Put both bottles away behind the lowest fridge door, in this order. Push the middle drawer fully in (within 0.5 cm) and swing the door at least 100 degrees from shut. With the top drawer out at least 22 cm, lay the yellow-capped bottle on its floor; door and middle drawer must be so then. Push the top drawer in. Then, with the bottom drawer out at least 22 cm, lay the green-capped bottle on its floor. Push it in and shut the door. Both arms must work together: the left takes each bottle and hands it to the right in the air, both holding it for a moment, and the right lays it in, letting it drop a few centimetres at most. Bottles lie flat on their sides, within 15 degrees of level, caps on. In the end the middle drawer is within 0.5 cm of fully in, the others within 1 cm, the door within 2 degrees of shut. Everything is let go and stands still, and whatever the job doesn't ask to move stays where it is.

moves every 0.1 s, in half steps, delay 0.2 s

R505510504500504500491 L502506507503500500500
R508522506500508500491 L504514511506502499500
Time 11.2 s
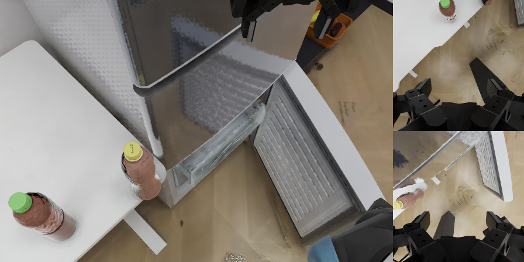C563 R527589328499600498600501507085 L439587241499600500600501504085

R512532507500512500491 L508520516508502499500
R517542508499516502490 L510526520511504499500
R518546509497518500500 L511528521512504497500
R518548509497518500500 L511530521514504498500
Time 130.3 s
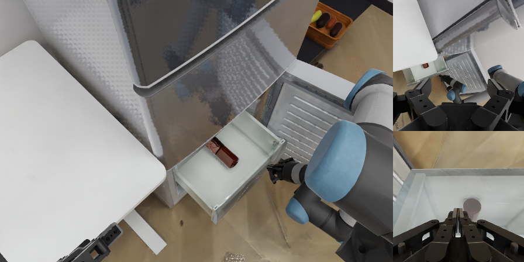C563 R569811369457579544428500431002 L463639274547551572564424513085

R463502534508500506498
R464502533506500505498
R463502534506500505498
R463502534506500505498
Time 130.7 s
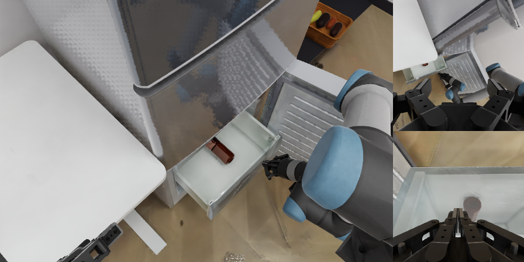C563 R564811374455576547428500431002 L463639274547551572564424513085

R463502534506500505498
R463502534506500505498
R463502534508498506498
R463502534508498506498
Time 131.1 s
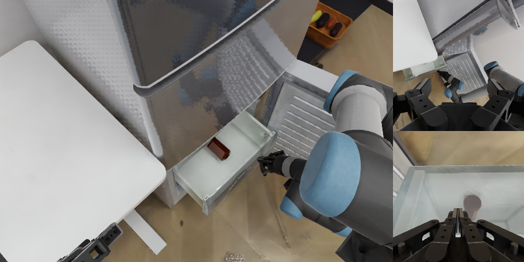C563 R561811378454575548428500431002 L463639274547551572564424513085

R463502534507498508498
R464502533505500507498
R464502533505500507498
R464502533506500505498
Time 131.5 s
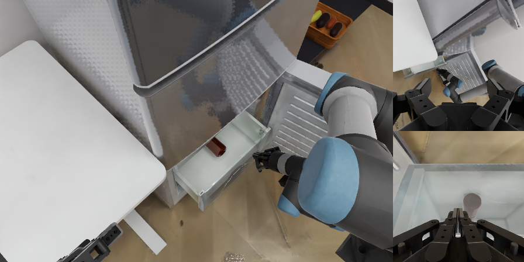C563 R556811383452572550428500431002 L463639274547551572564424513085

R464502533506500505498
R464502533506500505498
R464500533506500505498
R464500533506500505498
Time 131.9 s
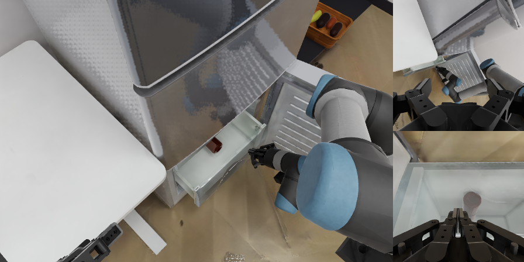C563 R552811386450570552428500431002 L463639274547551572564424513085

R464500533508500506498
R464502533508500506498
R464502533508500506498
R464502533508500506498
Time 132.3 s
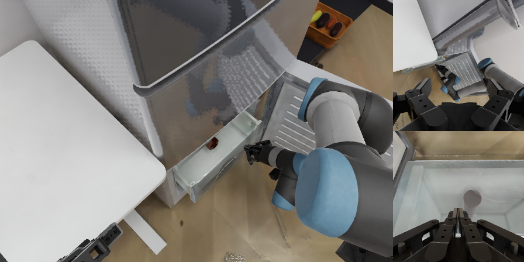C563 R548812391449567553428500431002 L463639274547551572564424513085

R464502533506500505498
R464502533505500507498
R464502533505500507498
R464502533505500507498
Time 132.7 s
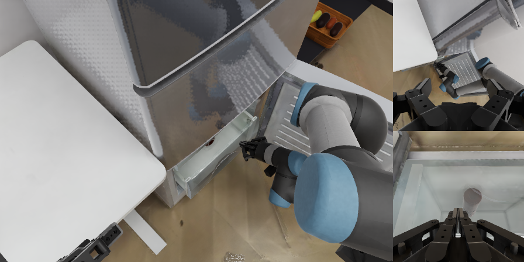C563 R544812395447564555428500431002 L463639274547551572564424513085

R463502534506500505498
R466502534506498505498
R466502534506498505498
R466502534506498505498
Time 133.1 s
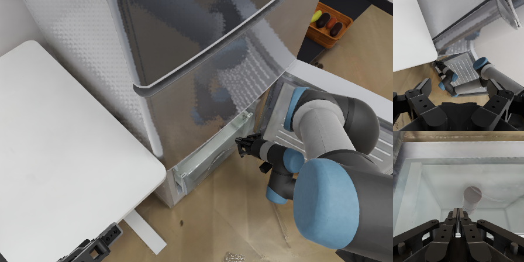C563 R539812400446562557428500431002 L463639274547551572564424513085

R464502533506500505498
R465502531506500505498
R472502526505500504498
R477502520
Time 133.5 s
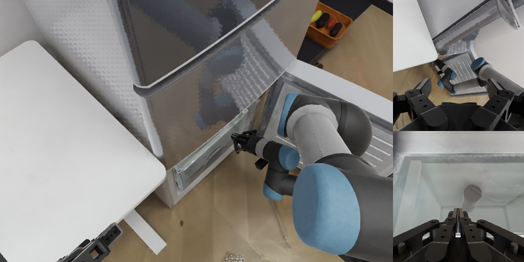C563 R536812404444559558428500431002 L463639274547551572564424513085

R480502515
R484502513
R489502507
R492502504
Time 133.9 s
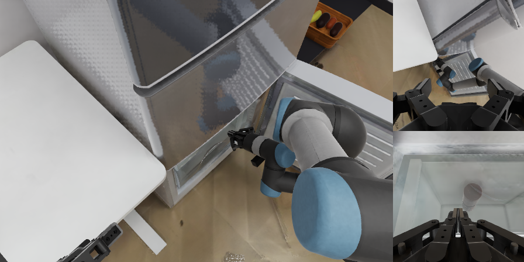C563 R533812407443558559428500431002 L463639274547551572564424513085

R497502500
hold
R516484480
R533464462
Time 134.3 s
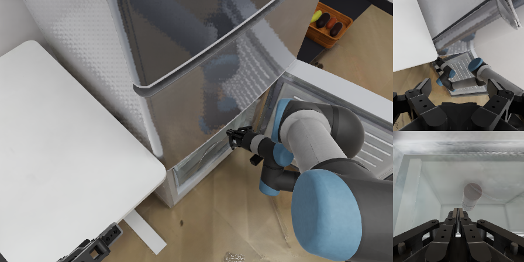C563 R532812408443557559428500431002 L463639274547551572564424513085

R553430442498498499498
R570402428497494495498
R575374424491488488498
R578356424488482483498
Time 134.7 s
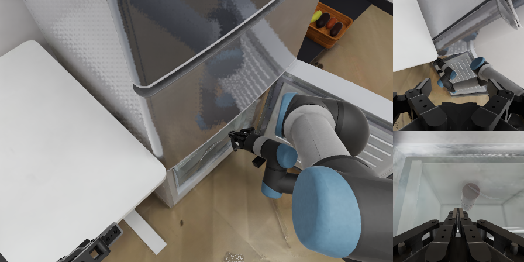C563 R534808404443558558428500430002 L463639274547551572564424513085

R557382443490484484498
R556374445488480483498
R553366445486478479498
R559354442483474476498
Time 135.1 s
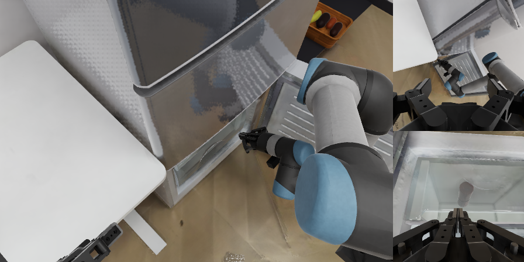C563 R543792394443564551433501426002 L463639274547551572564424513085

R562342437481472472498
R548376449486478479498
R552372450485476478498
R557368451485474478498
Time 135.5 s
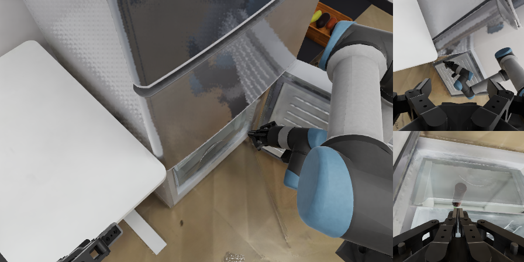C563 R549778389445572542440502420002 L463639274547551572564424513085

R569356455484466475498
R579346455485460473498
R564378464489468479498
R572378470490464480498
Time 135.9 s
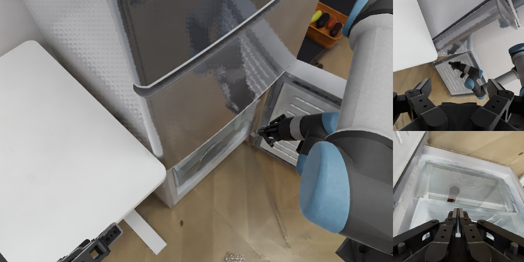C563 R556762383448580531450502413002 L463639274547551572564424513085

R580376476492460478498
R592370486492452478498
R602362494493446477498
R610362500495442478498
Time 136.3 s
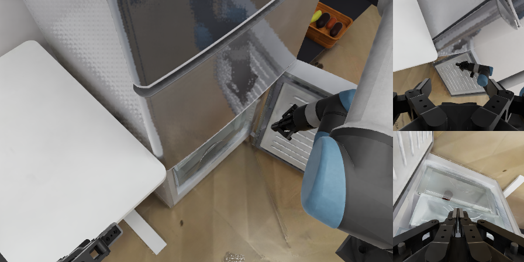C563 R564747380452585520464502407002 L463639274547551572564424513085

R613364505495440478498
R616366508496438479498
R617368510496438479498
R613370531498440480498
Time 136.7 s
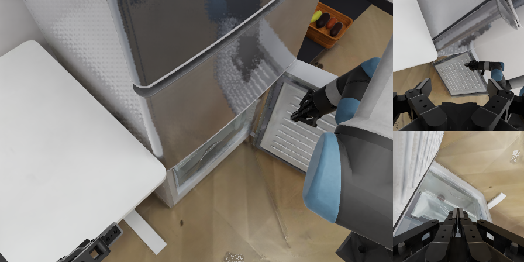C563 R578729380458591505490501400002 L463639274547551572564424513085

R612372552499440482498
R606378581502444484498
R581408572501458488498
R577412586502460491498
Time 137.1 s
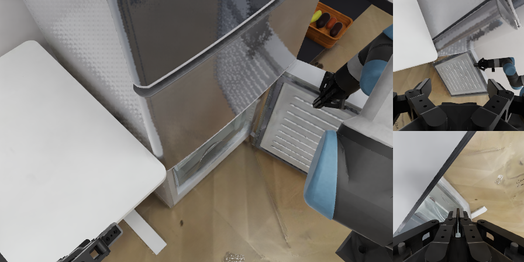C563 R590716383465593496513500401002 L463639274547551572564424513085

R553438565502472494498
R537456547501480496498
R523474529501488498498
R513484516501494498498
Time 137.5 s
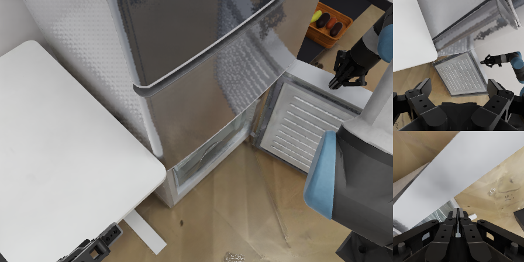C563 R600705393470595490530500405002 L463639274547551572564424513085

R507492508
R503494505
R503496502
hold
